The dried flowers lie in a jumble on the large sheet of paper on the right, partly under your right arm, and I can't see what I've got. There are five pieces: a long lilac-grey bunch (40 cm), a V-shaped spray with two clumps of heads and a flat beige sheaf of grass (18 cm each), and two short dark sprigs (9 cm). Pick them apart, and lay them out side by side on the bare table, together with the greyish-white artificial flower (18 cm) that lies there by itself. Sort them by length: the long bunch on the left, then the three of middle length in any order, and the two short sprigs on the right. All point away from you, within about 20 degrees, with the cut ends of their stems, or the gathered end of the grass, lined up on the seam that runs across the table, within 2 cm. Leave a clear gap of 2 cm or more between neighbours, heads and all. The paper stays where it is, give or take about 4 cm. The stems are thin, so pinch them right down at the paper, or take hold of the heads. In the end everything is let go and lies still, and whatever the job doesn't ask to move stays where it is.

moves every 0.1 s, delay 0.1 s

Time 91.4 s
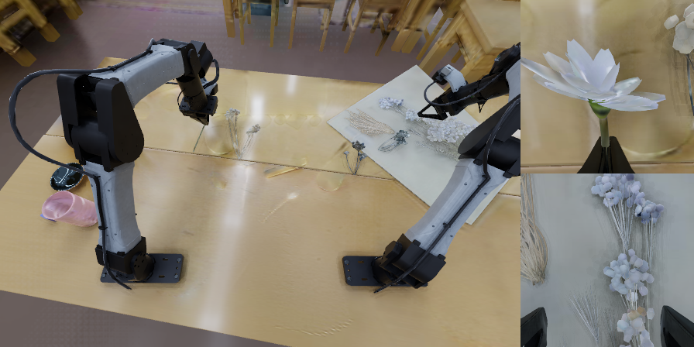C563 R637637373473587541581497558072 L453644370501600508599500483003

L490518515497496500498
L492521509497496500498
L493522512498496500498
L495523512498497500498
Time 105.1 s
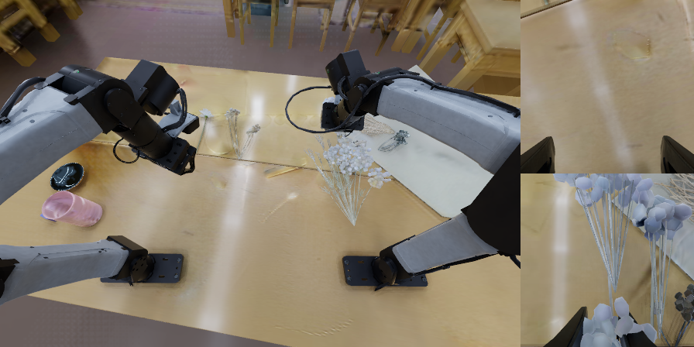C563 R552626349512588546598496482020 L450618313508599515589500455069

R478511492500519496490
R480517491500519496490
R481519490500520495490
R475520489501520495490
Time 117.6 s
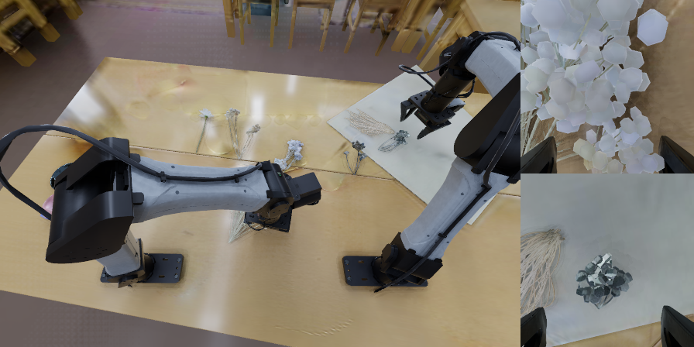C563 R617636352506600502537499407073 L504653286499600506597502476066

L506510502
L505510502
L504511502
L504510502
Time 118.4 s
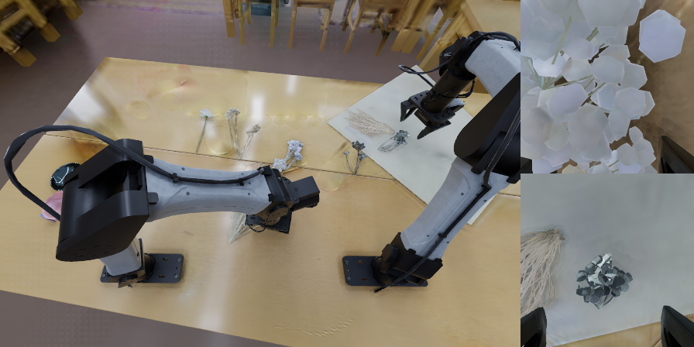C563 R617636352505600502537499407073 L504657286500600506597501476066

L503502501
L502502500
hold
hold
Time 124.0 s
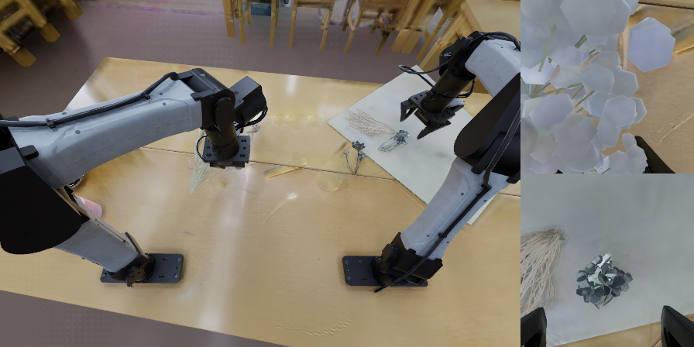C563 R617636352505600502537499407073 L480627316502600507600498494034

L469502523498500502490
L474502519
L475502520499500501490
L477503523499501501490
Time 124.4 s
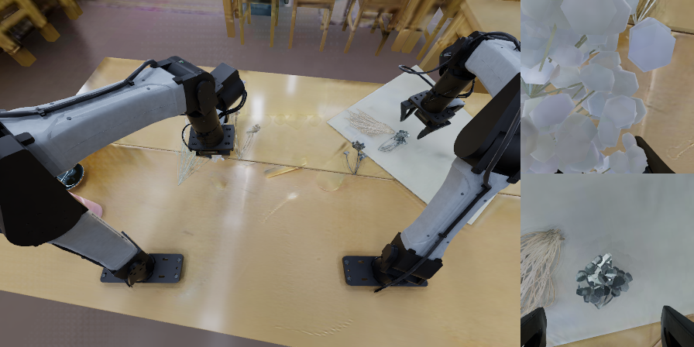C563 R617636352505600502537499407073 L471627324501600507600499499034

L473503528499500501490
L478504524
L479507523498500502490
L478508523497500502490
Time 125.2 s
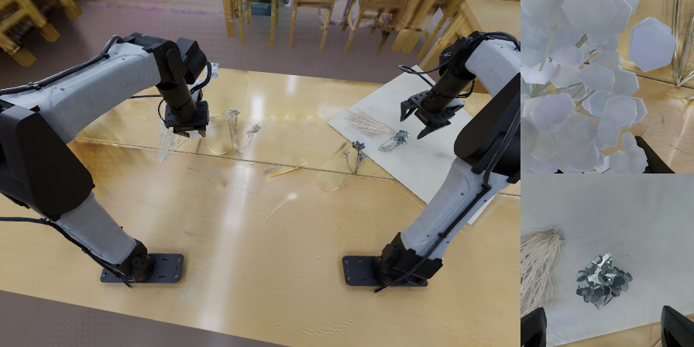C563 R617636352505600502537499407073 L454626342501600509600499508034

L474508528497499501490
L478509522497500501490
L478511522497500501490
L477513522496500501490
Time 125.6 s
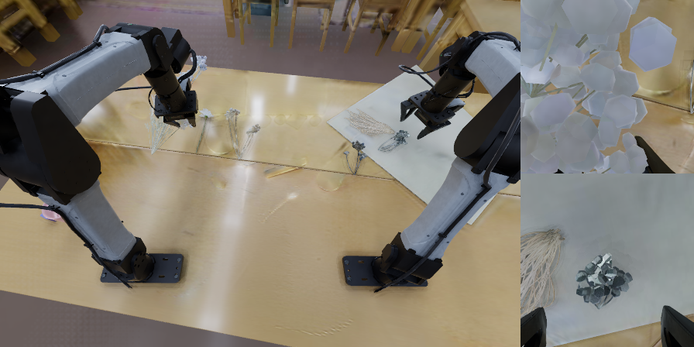C563 R617636352505600502537499407073 L445626351500600509599499513034

L474514528496498501490
L478514522497499501490
L477516521496499501490
L478518521496500501490
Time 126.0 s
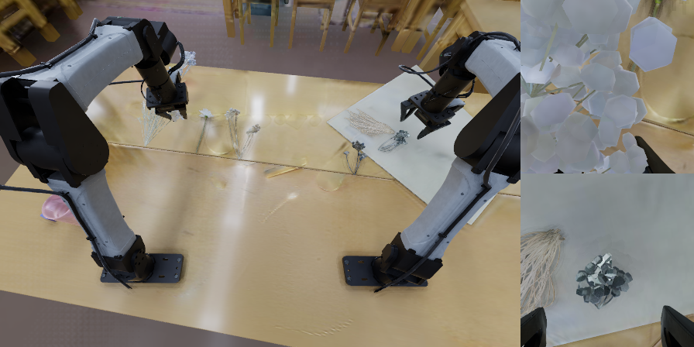C563 R617636352505600502537499407073 L437628359499600508598499518034

L475519528497500501490
L480519521497500500490
L478522520496499500490
L479524521496499500490
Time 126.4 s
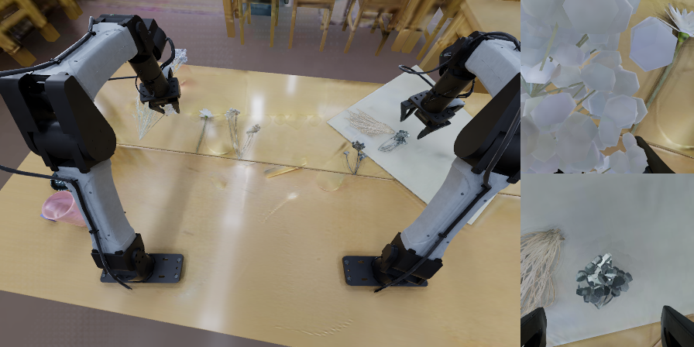C563 R617636352505600502537499407073 L429631368498600508598500522034

L476528526497499500490
L482527519496500500490
L482532516496499500490
L484535517496500500490
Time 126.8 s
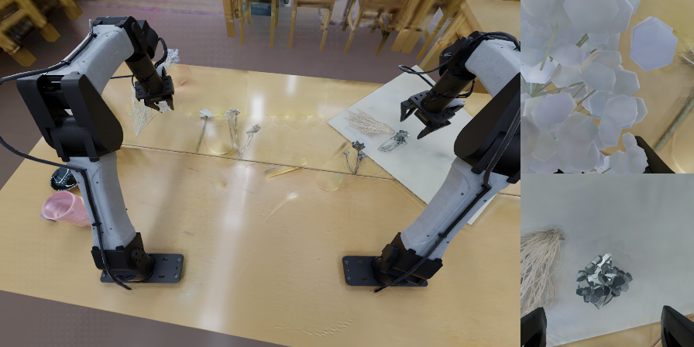C563 R617636352505600502537499407073 L422636376498600508597500525034

L484537518497499500490
L490541512497501499490
L494540505497501499490
L499536502498502499490
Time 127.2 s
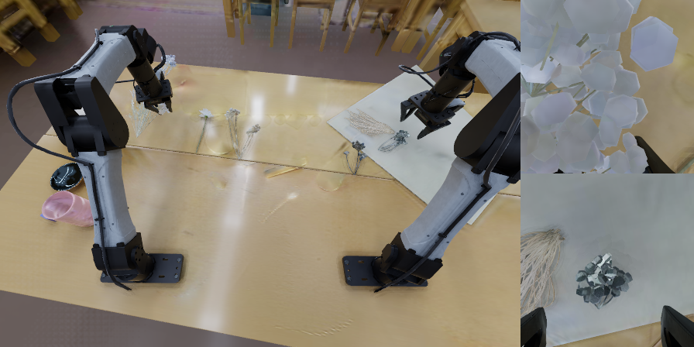C563 R617636352505600502537499407073 L418643380498600507596500527034

L502535501498502499490
L503532501498502499490
L502526501498502500490
L502525500498502500490
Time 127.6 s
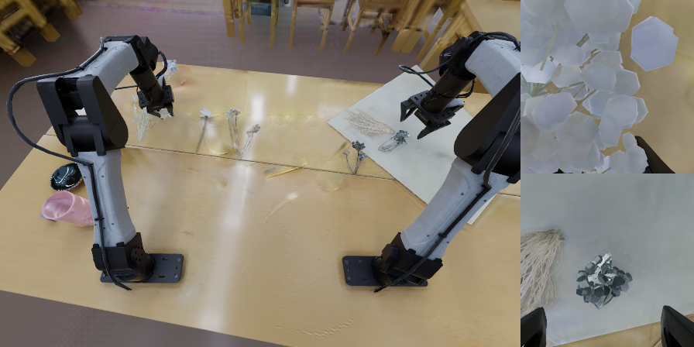C563 R617636352505600502537499407073 L418648380498600507596500527034

L502527499497502500490
L502530496496502499490
L502529497496502500490
L503530496496502500490
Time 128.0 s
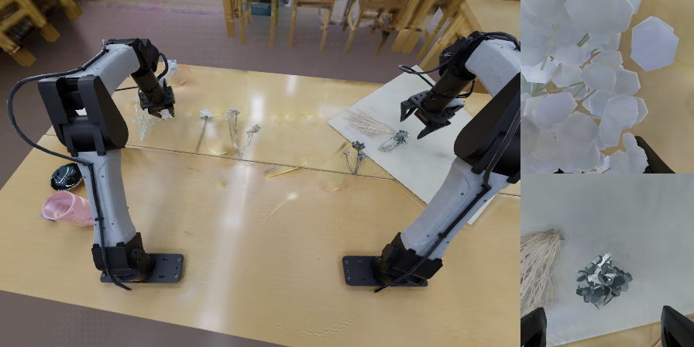C563 R617636352505600502537499407073 L418650381498600509596500527034

L502528496496502500490
L502525496496502499490
L502522496496502500490
L502521496496502500490
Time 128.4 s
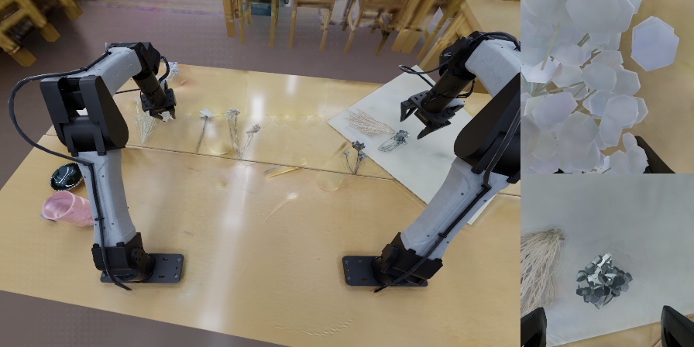C563 R617636352505600502537499407073 L418652381498600509596500527034

L502521495496502499490
L502521495496502499490
L502519495496502499490
L502513497497502500490
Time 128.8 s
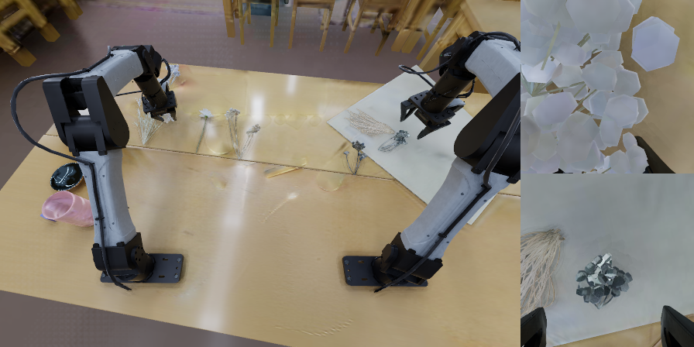C563 R617636352505600502537499407073 L418656380498600506596500526034

L501504499
hold
L500498499
L500498499
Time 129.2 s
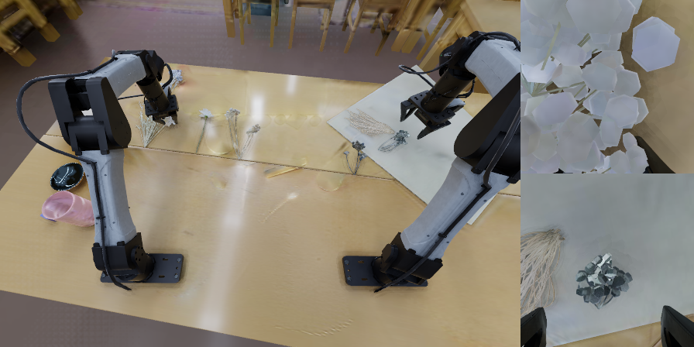C563 R617636352505600502537499407073 L418658380498600505597500525034

L500498499
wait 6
L500498500500499500526
L500498501500499500526
L500498501501500500523
L500498501
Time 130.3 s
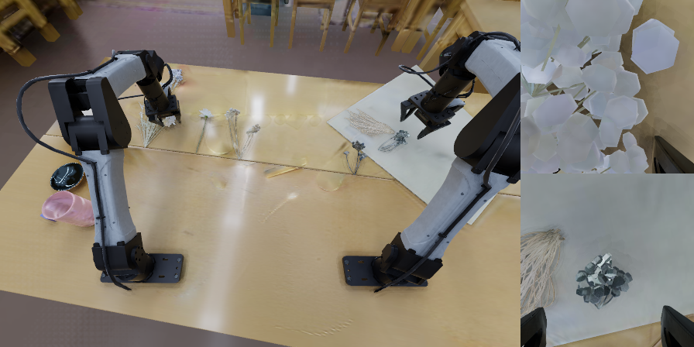C563 R617636352505600502537499407073 L418658380498600505597501525059

hold
L500497501
L500482501
L500467501
L500461502
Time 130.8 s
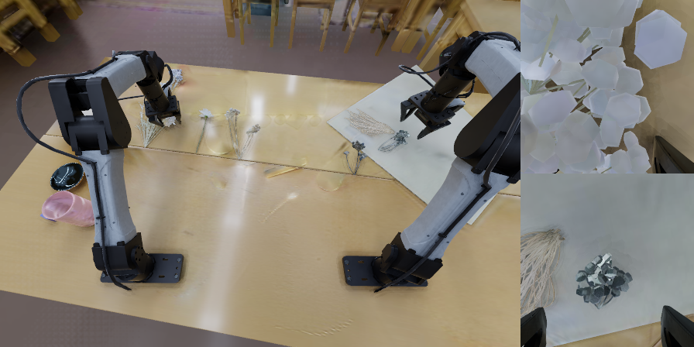C563 R617636352505600502537499407073 L418657379498600503597501525059

L500452504
L500450500
L500455497
L501460486499501500500
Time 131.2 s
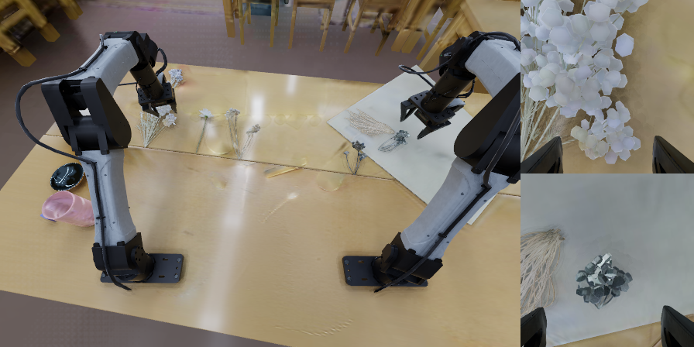C563 R617636352505600502537499407073 L418641383498600509597499525059

L503468474497503500500
L503471470497503500500
R499511499500502500500 L504465467501505500500
R499522497 L505464466505506500500
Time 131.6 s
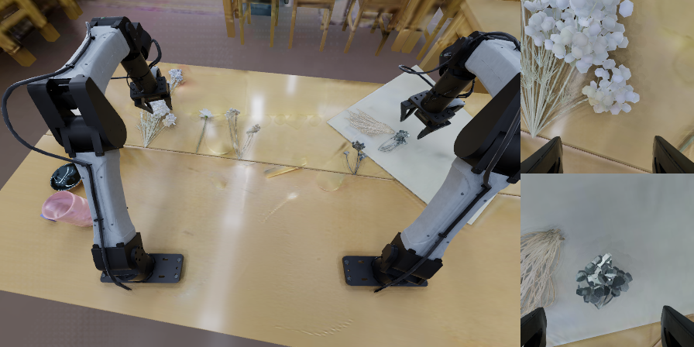C563 R617636352505600501537499407073 L418635375498600505597501524059

R498533496500503500500 L506467463506508501500
R499532498501503500500 L507469467508508501507
R502527504503503499500 L508472471509509501507
R503522507504502498500 L508476473509509500500
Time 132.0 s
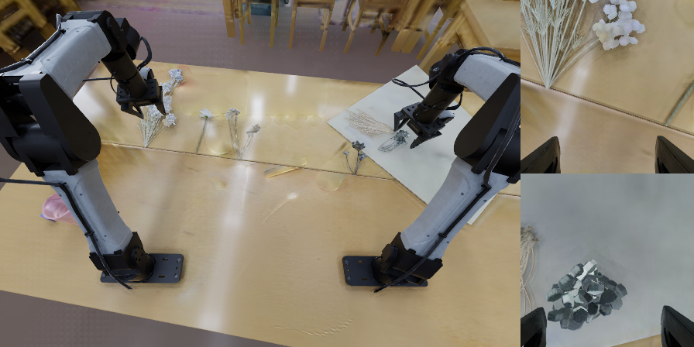C563 R616646350504600499535497407073 L419626359498600506598501518065

R503518506503501499500 L507482483507507500500
R502515504 L506484487507506500500
R501513503 L506486490506506500500
R501511501 L506489487504505500500
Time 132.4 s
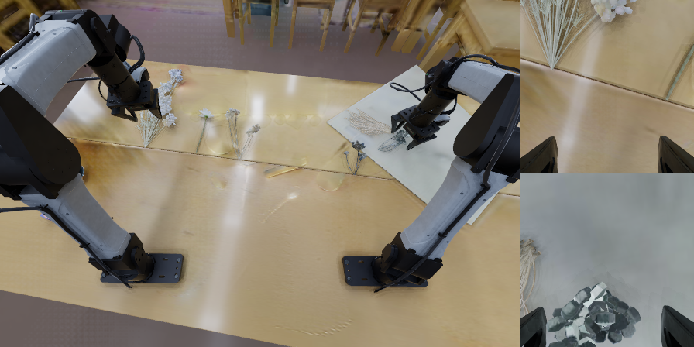C563 R617649351505600501535499406073 L420621353498599511599500513066

R500511499 L506487489504505500500
R500510498 L506488491504504500500
R500510498 L505490492504504500500
R500510498 L505492493503504500500
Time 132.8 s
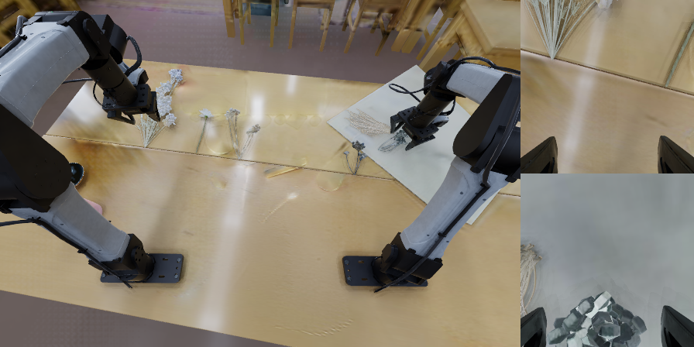C563 R617651351506600502535500406073 L421619348498599513600501510066

R500509498 L504492494503503500500
R500509497 L504491494504503500500
R500509498 L505492494503503500500
R500508497 L504493496503503500500
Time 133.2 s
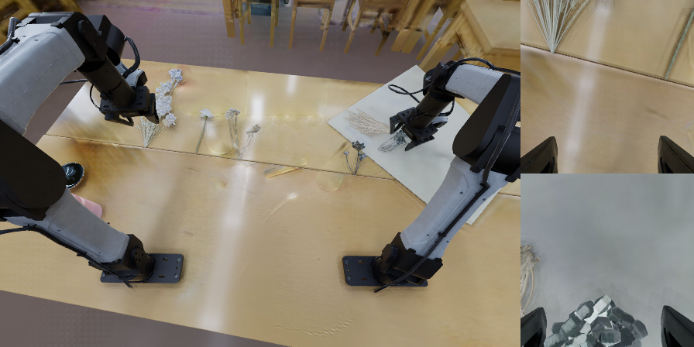C563 R617652352506600502535500406073 L421617345498599513600501509066

R500508497 L504494500503502500500
R500507497 L503496500
R500507497 L503497501
R500505498 L503497501
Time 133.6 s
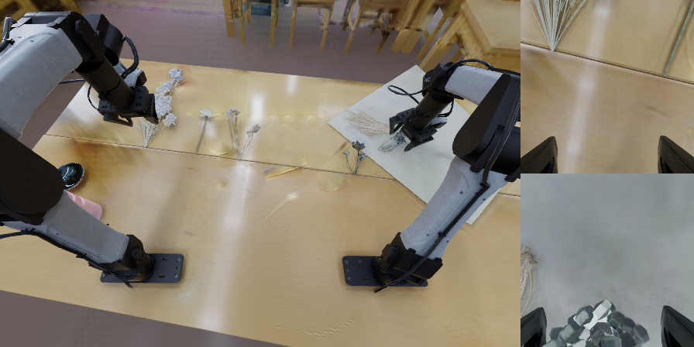C563 R617652351506600502535500406073 L421617345498599514600501508066

R500504499 L503496501
L503496501
L502497502
L501498502
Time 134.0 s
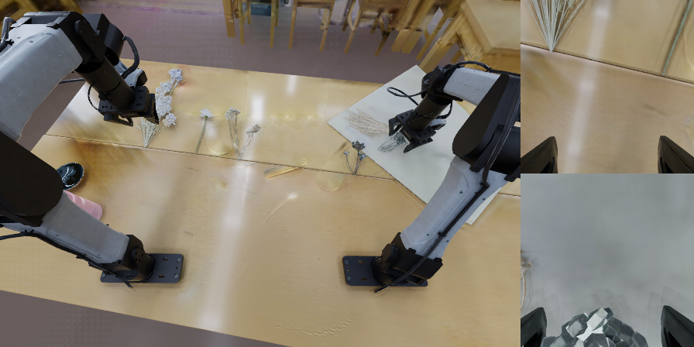C563 R617654351505600501535499406073 L422616345498599515600501507066

hold
hold
hold
R499500499500501500460
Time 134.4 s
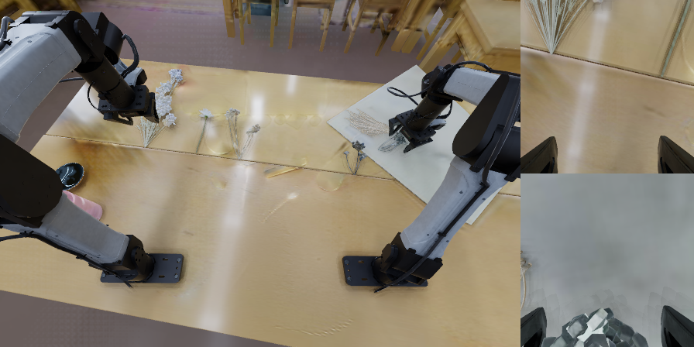C563 R617654351505600501535499406073 L422616345498599516600501507066

R499500500500500500460
R500499500500500500460
R500498501501500499466
R500498501501500499469
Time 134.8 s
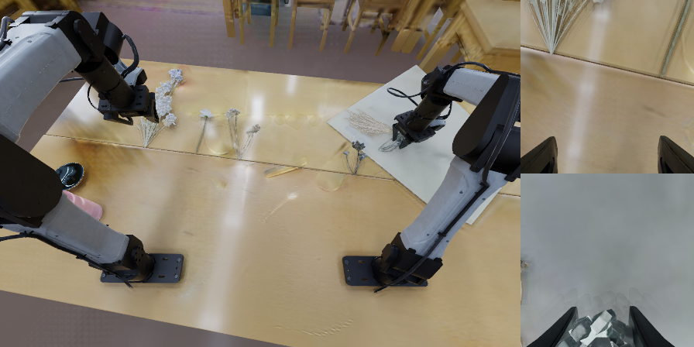C563 R617654351505600501534499406032 L422616345498599516600501507066

R500498501501500500469
R500498501500500500469
R500498501
R500498501
R500498501
R500498501
R500498501
R500498501
R500498501
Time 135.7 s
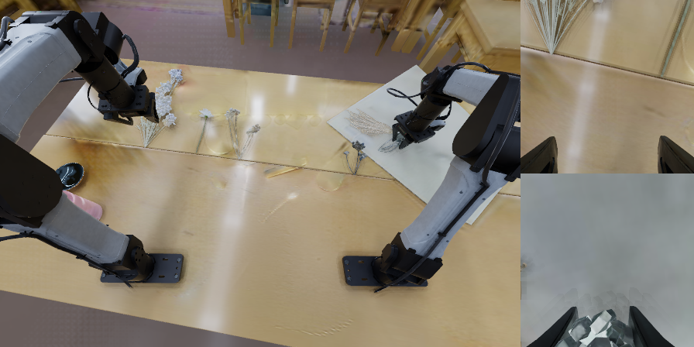C563 R617654351505600501534499406032 L422616345498599516600501507066

R500498502
hold
hold
hold
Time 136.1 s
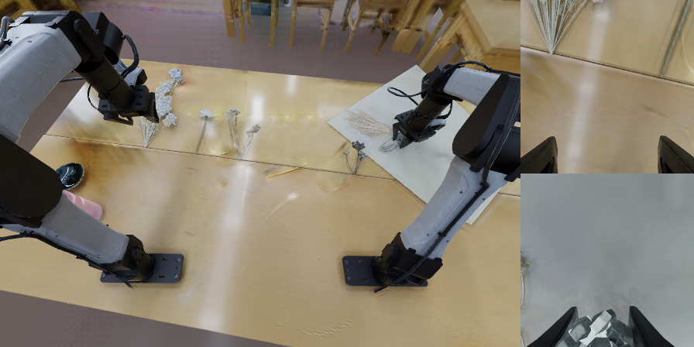C563 R617653351505600501534499406032 L422616345498599516600500507066

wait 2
R500489500
R500478500
R498462499
R495451497
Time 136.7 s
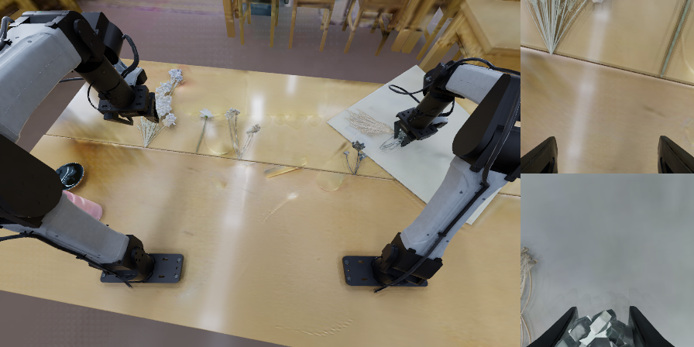C563 R618649352505600501534499406032 L422616345498599516600500507066

R492442494
R490435492
R490449492
R490466490
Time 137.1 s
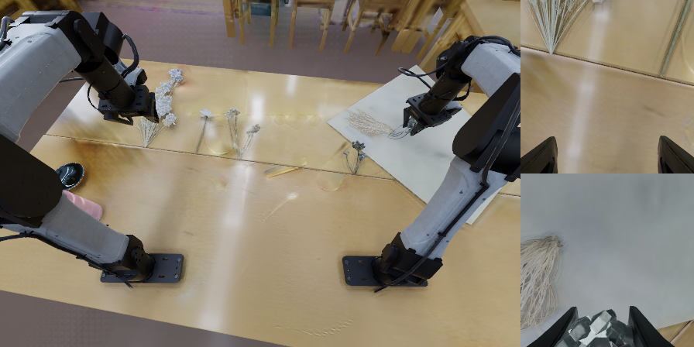C563 R618637353505600501533500406032 L422616345498599516600500507066

R492484489
R494491492
R496491496
R496491498
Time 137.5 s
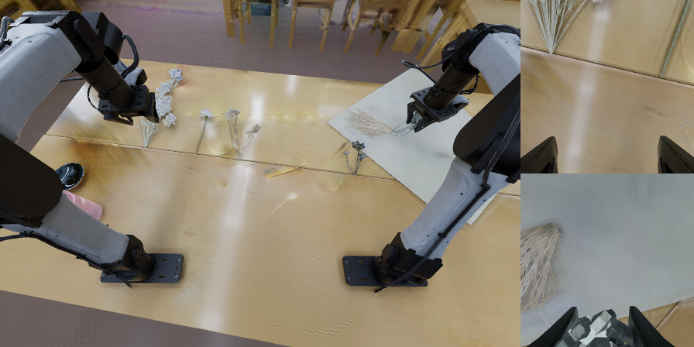C563 R616632351505600499533498406032 L422616345498599516600500507066

R497491499
R497492499
R499495499
hold
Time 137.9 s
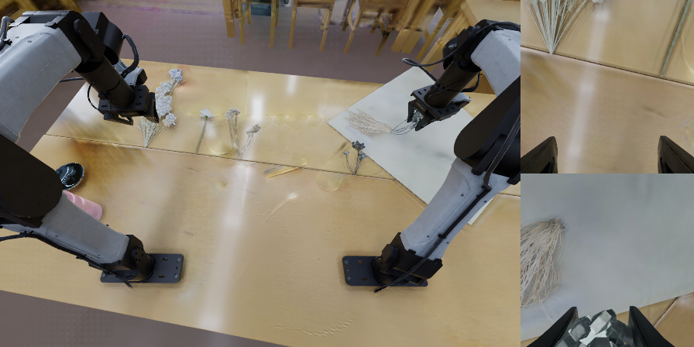C563 R615629351505600501534500406032 L422616345499599516600500507066

R500503499
R500504499
R500504499
R500504500
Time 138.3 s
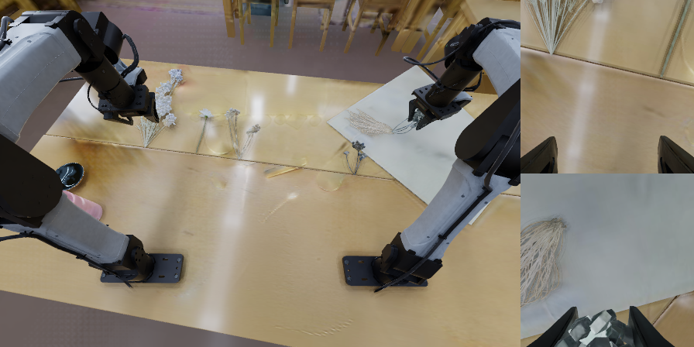C563 R615629351505600501534500406032 L422615345499599516600500507066

R500503500
R500502501
R501502501
R501502501
R500502501
R486501499500492500490
R471500498500484500490
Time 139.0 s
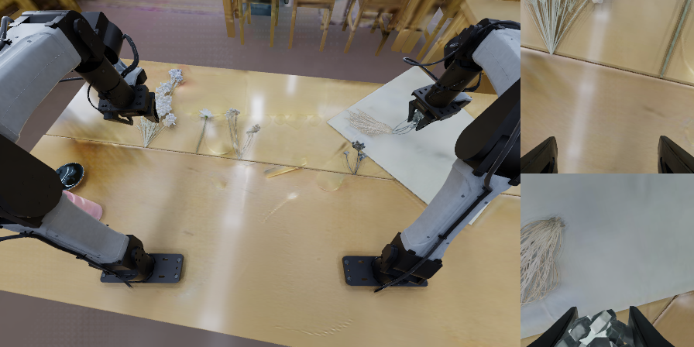C563 R615630350505600501534499406032 L422616345499599516600500507066

R472498498501484500490
R468490501503480499490
R468486502505478499490
R462487499504475500490
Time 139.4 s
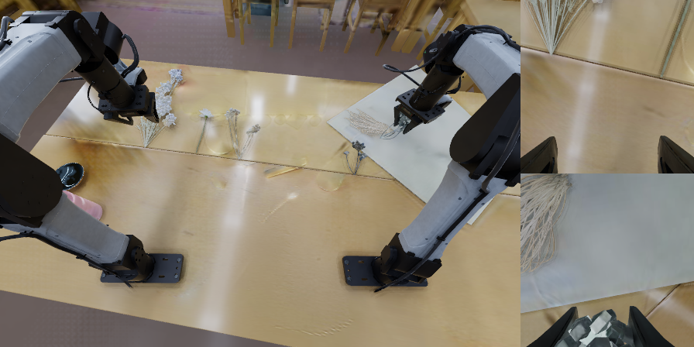C563 R604631349505600499550497414032 L422616345499599516600500507066

R456489498504472500490
R455491499503472500490
R456492499503473501490
R469493501503480501490
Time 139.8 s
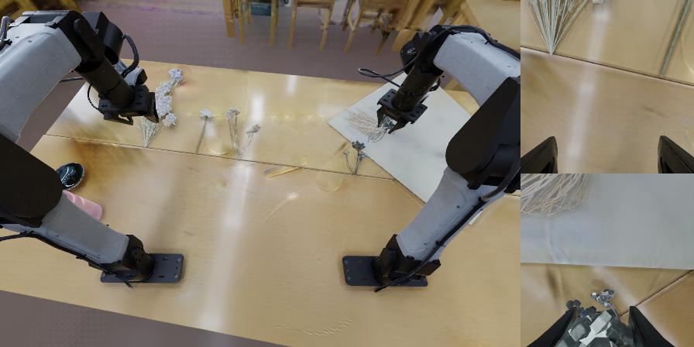C563 R589630348505600501572497431032 L422616345499599516600500507066

R469495499503479501490
R465495498503477501490
R472494499503482502490
R467494500504480502490
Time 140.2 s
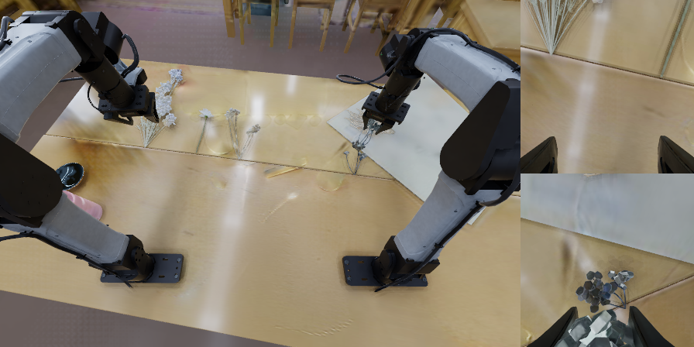C563 R579630347505600501585497447032 L422616345499599516600500507066

R465496500503479502490
R472496499503483502490
R466497499503480502490
R464499498503478503490
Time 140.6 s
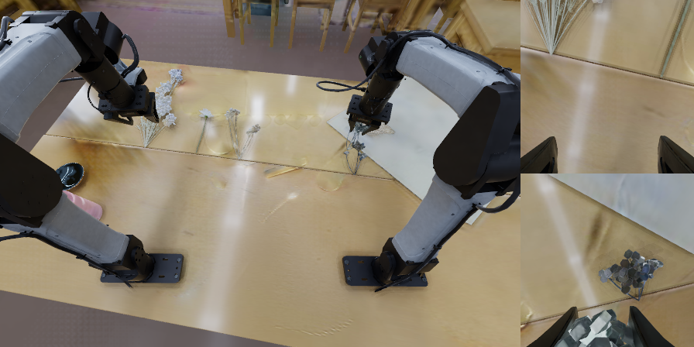C563 R571631347504600502592497461032 L422616345499599516600500507066

R472498499503482503490
R468501500503480503490
R468504500503478503490
R471517500502482503490
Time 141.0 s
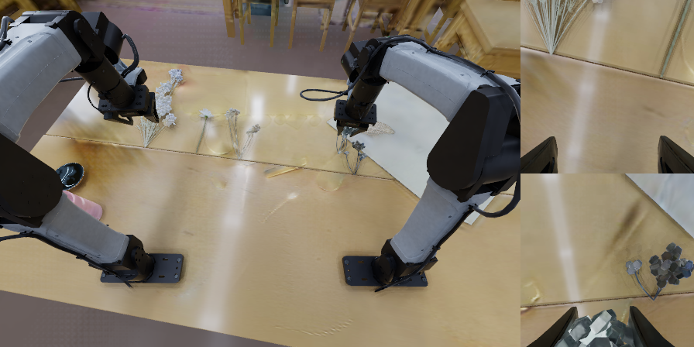C563 R562633346504600503598497479032 L422616345499599516600500507066

R475528500502487503490
R485527502502493503490
R492527506502496503490
R493525508503497503490
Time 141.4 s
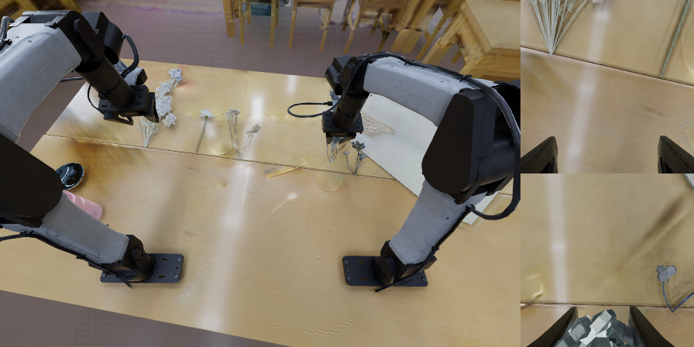C563 R556640344503600503600497492032 L422616345499599516600500507066

R494527507502498503490
R495527505501498503490
R494524505500498503490
R495517505500498503490
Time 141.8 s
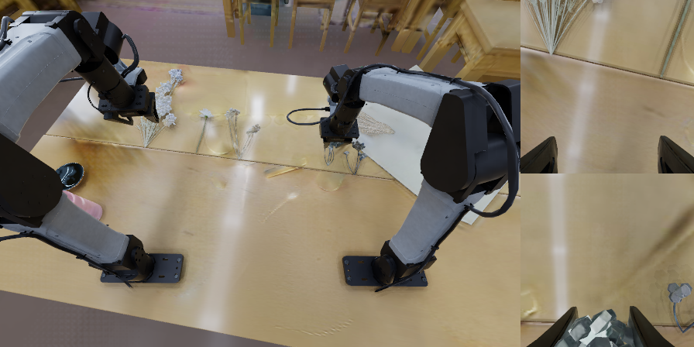C563 R556647344503600505600498492032 L422616345499599516600500507066

R495514505500498503490
R495514503500498502490
R496516501
R496518500
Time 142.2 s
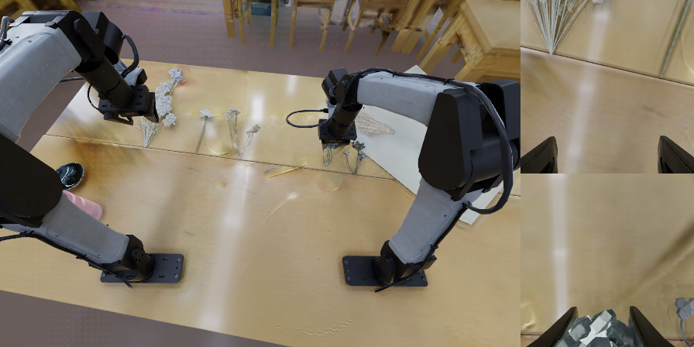C563 R555649345502600506600498492032 L422616345499599516600500507066

R496518500499498502490
R496515501499498502490
R496511501499498502490
R496509501499498502490
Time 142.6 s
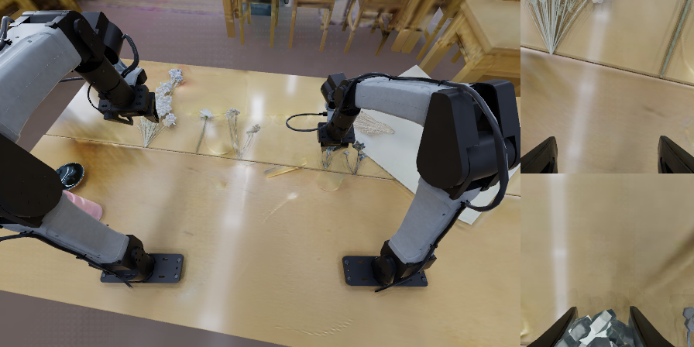C563 R555652345502600506600498492032 L422616345499599516600500507066

R496508500499498502490
R496508500498498502490
R496507499498498502490
R496506499
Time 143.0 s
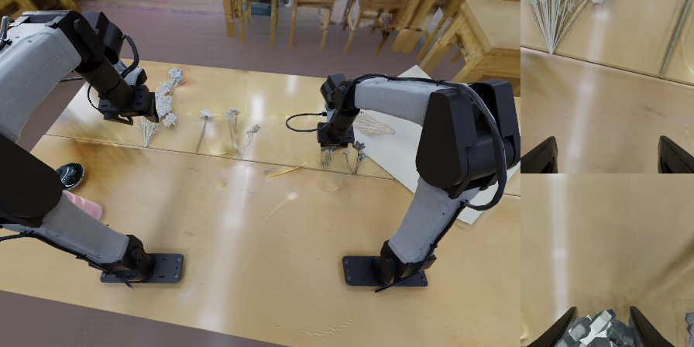C563 R555653345502600506600498493032 L422616345499599516600500507066

R497503500
R498501501
hold
hold
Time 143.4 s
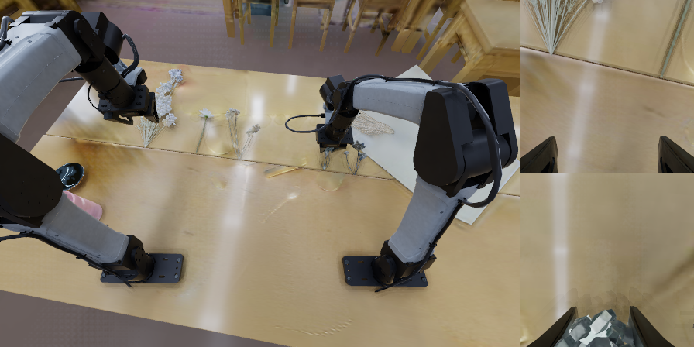C563 R554654345501600505600499494032 L422616345499599516600500507066

hold
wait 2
R500499500500501500530
R500499500500501500530
R500499500500501500526
